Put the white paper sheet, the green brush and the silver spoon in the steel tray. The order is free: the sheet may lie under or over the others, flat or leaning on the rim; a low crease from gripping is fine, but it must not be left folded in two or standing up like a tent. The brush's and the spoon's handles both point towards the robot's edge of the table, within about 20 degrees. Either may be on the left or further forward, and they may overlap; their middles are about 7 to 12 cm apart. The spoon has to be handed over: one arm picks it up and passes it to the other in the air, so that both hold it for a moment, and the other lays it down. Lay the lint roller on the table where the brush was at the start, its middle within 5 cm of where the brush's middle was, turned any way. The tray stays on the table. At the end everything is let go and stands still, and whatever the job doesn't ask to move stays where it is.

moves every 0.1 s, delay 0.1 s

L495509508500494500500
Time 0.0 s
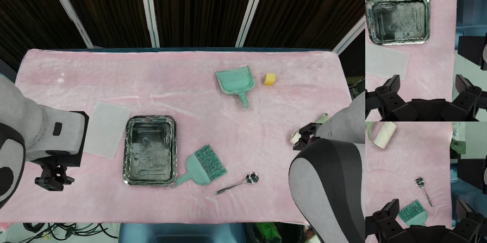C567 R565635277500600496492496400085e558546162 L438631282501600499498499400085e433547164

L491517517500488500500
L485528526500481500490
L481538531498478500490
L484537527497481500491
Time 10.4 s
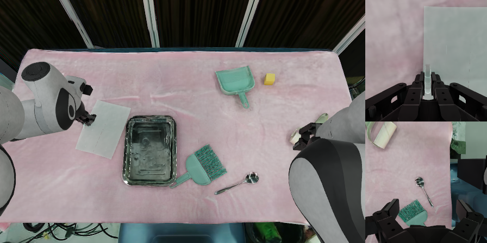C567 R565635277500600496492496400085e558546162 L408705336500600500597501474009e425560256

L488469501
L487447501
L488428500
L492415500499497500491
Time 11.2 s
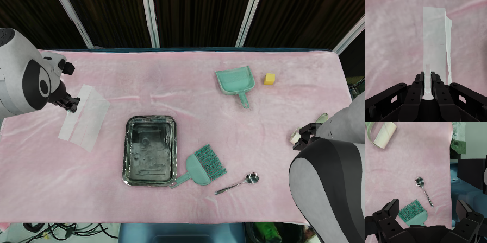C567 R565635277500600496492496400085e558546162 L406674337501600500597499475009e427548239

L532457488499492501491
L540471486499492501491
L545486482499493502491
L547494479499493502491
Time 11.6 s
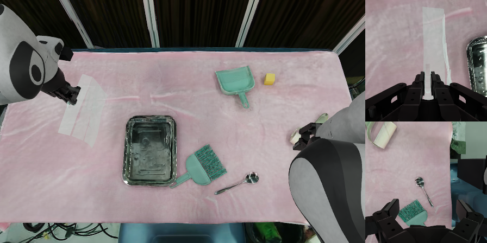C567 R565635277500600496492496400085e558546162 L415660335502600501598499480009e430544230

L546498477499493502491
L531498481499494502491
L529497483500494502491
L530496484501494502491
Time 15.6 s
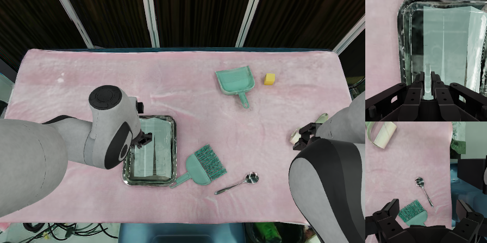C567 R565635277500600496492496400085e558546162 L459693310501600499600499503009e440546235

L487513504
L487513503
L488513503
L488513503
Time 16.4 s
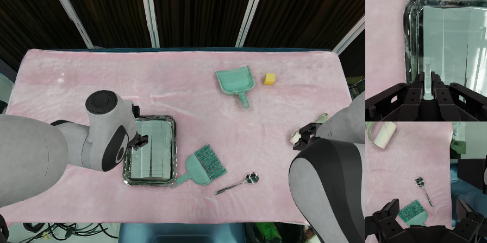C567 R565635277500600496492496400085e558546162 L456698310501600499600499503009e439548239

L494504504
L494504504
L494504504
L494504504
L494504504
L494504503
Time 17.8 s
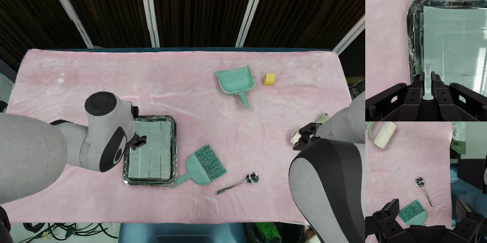C567 R565635277500600496492496400085e558546162 L454699310500600500600500501009e439548240

hold
hold
hold
hold
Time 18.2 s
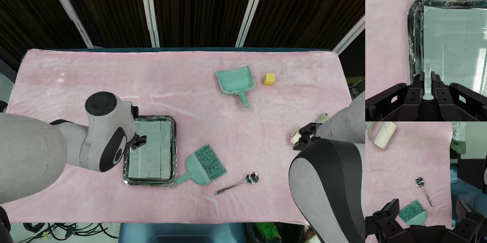C567 R565635277500600496492496400085e558546162 L454699310500600500600500502009e439548240

hold
hold
hold
hold
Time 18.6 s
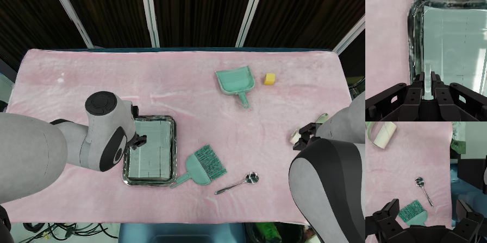C567 R565635277500600496492496400085e558546162 L454699311500600500600500502009e439548240

hold
hold
hold
hold
hold
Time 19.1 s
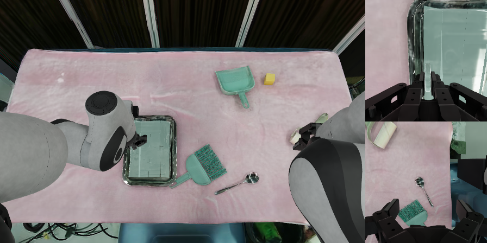C567 R565635277500600496492496400085e558546162 L454699311500600500600500502009e439549240

hold
hold
hold
hold
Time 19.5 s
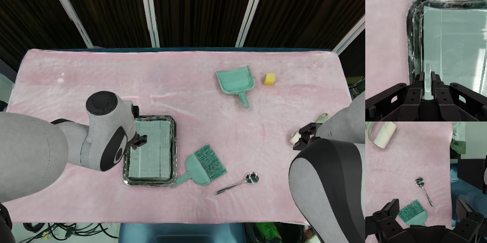C567 R565635277500600496492496400085e558546162 L454699311500600500600500502009e439549240

hold
hold
hold
hold
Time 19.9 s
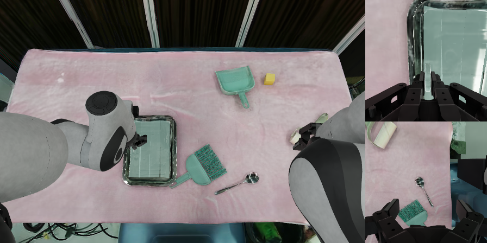C567 R565635277500600496492496400085e558546162 L454699311500600500600500502009e439549240

R488509501500497500495 L500499499500500500517
R476518503500494500495 L500499499500500500517
R474521503500494500500 L500499499500500500517
R466528504500493501493 L500491499500504500509
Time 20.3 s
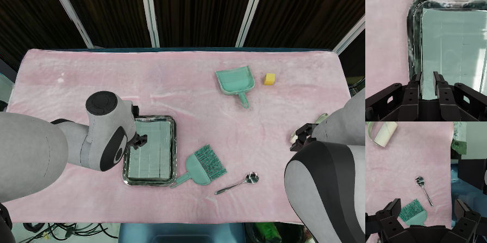C567 R563636278501600497495497400080e558546163 L454699311500600500600500502022e439548240

R462532505500493501493 L499483499501507500500
R458535506500492502495 L499475499502511500500
R467528505499495501500 L499475498502510500500
R466529505499495502494 L494470496502512499500
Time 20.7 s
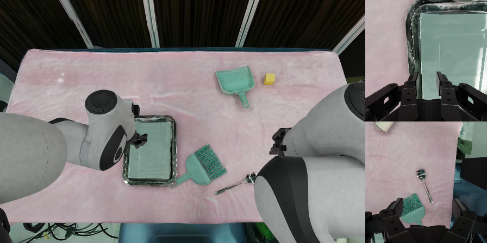C567 R554643278502600498504498400074e559545165 L454697312500600501600500497028e439548239

R464529505499495502493 L490468494502514499500
R459533506499493502494 L485466491502516499500
R466527504499495501500 L487472489502512499500
R465529504499495501493 L481475487502512498500
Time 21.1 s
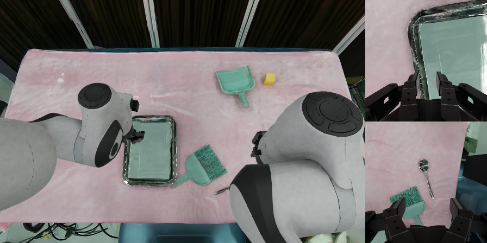C567 R545650280502600499511499401067e560543170 L452691314499600504599501485028e438545234

R463531505499495502493 L476479485502514498500
R459534505499494502495 L470480485502516498500
R466528503499495502500 L475484486501512498500
R465530503498495502494 L472484487502512498506
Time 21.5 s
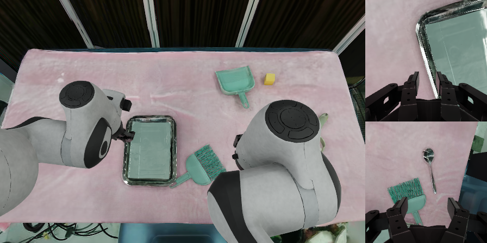C567 R536657281502600500519499402061e559541177 L446686314501600506596501472028e436543228

R463531504499495502493 L471483488502513498506
R458533505499494502494 L466483488503516498505
R465528504499496502500 L473485488502512498500
R463529504498495501494 L471485487502512498500
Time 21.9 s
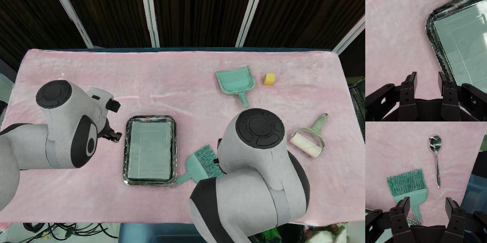C567 R528664282502600501526500403054e558539185 L437683314503600508592501460034e435542225

R461530506498495502494 L471484487502513497500
R456532507498494502495 L468483488503516497500
R464527506498496502500 L474485488502512497500
R463530506498495501493 L473485489502512497500
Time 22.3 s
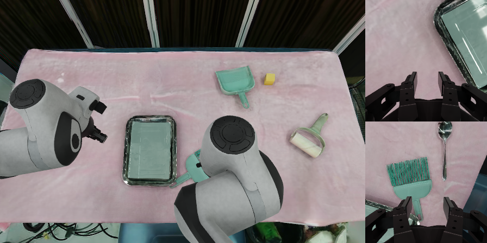C567 R519671282501600501533501406048e555539195 L428680314505599510586501449034e433541222

R462531507498494501493 L473484489502514497500
R458534508499493501494 L470483490503516497500
R466528507499495500500 L477485492503512497500
R471535506499496500500 L473483494503513496505
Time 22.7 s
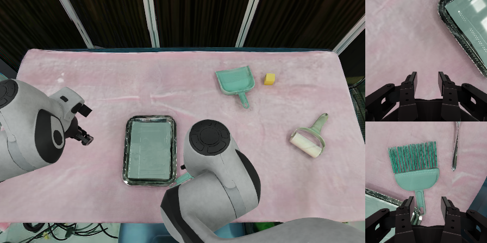C567 R509678283500600500539501408041e551539205 L420677313507599511579501439034e432541220

R475541507499496499500 L471482495503515496505
R479542506500496500500 L470482496503516495505
R483543505 L468481497503516495500
R487539504 L470482497503515495500
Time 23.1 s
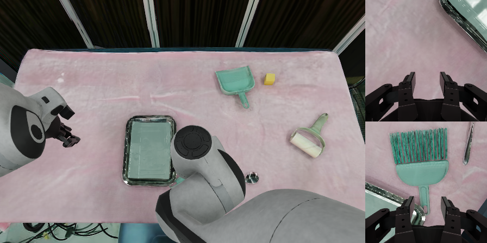C567 R503687284500600501543501410041e548542216 L410674313510599511570501428039e430540218

R491534504 L475483498503514495500
R494528505 L480485498503512495500
R495521505 L488488499502509496500
R496514505 L492490499502508496500
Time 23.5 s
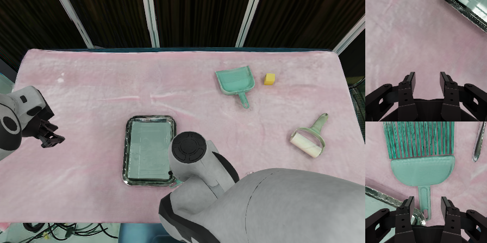C567 R502696284499600500544500410041e546545225 L401670312514598511561500420039e428540217

R496509504 L494492499502507496500
R496506504 L494493499502507496500
R496505504 L493493498502507496500
R496505504 L492494499502506496500
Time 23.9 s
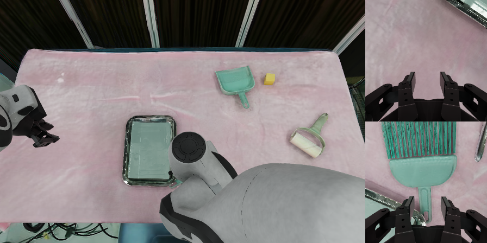C567 R501697284499600500544500410041e545546227 L398669313515598511556500417039e428540217

R497505504 L492494499502506496500
R497505503 L493495500502505496500
R498505502 L496496500502504496500
R499505501 L499498500501503496500
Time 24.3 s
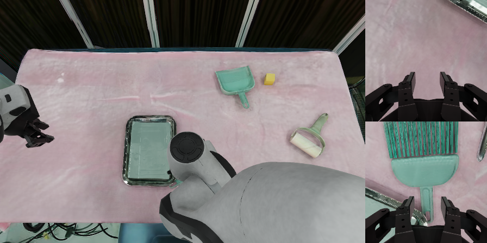C567 R501697284500600500544500410041e545546228 L396667312516598510552500415039e427540217

R499504501 L501499500501503496500
R499503501 L502499500501502497500
R499502501 L502500500502502497500
L502500500502502497500
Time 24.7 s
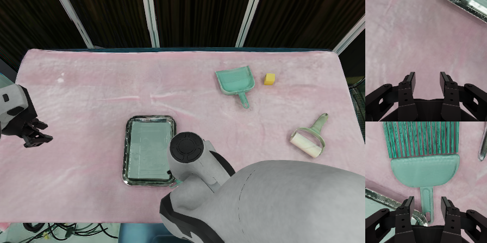C567 R501698284500600500544500410041e544546229 L395667312517598510552500414039e427540217

L502500500502502497500
L502500500502502497500
L502500500502502497500
L502500500501502497500
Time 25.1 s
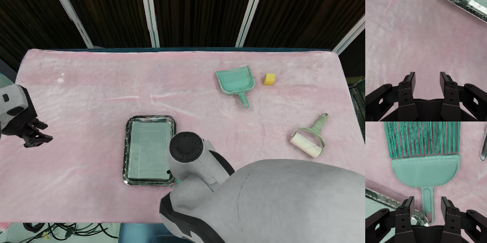C567 R501698285500600500544500410041e544547229 L395667312517598510551500414039e427540217

L501500500501502498500
hold
hold
hold
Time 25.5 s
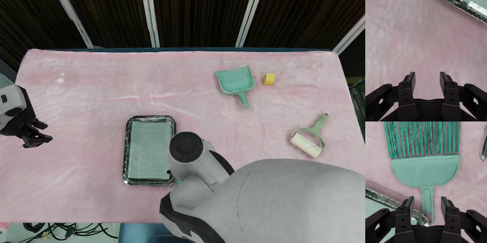C567 R501699285500600500544500410041e544547229 L395667312518598511551500414039e427540217

hold
R500504500500498500500
R501507500500495499500
R501511501500493500500
